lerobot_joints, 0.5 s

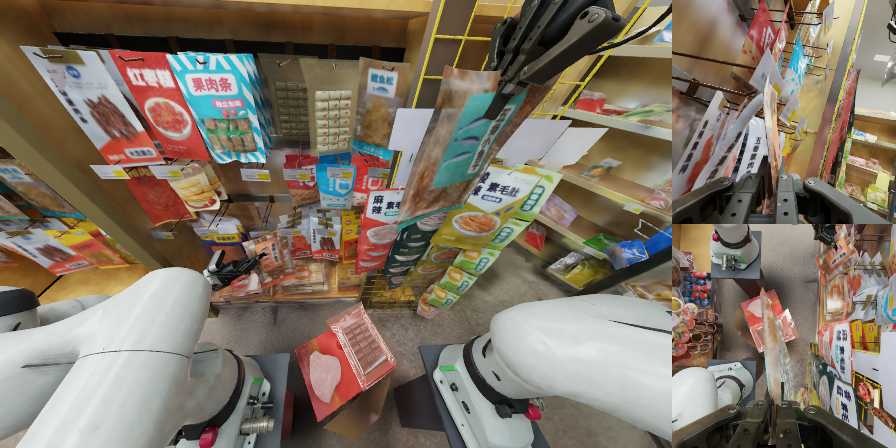R joints 4 -46 9 -110 17 67 -76, 214 -151 1162, -1 17 -99, 100 4 0, 4. L joints -86 -93 139 -108 -23 103 129, 431 330 570, 31 -88 35, -93 -20 31, 10. Camera -61 72 1217, 72 -6 -70, -5 -100 3
{"right_j1.pos": 3.7, "right_j2.pos": -45.5, "right_j3.pos": 8.7, "right_j4.pos": -110.4, "right_j5.pos": 16.7, "right_j6.pos": 67.1, "right_j7.pos": -75.6, "right_grip.pos": 5, "left_j1.pos": -86.1, "left_j2.pos": -92.8, "left_j3.pos": 139.4, "left_j4.pos": -108.2, "left_j5.pos": -23.1, "left_j6.pos": 103.4, "left_j7.pos": 129.4, "left_grip.pos": 12}

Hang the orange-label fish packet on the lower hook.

{"right_j1.pos": 3.7, "right_j2.pos": -45.5, "right_j3.pos": 8.7, "right_j4.pos": -110.4, "right_j5.pos": 16.7, "right_j6.pos": 67.1, "right_j7.pos": -75.6, "right_grip.pos": 0, "left_j1.pos": -89.4, "left_j2.pos": -89.3, "left_j3.pos": 139.7, "left_j4.pos": -106.6, "left_j5.pos": -25.8, "left_j6.pos": 101.2, "left_j7.pos": 129.2, "left_grip.pos": 11}
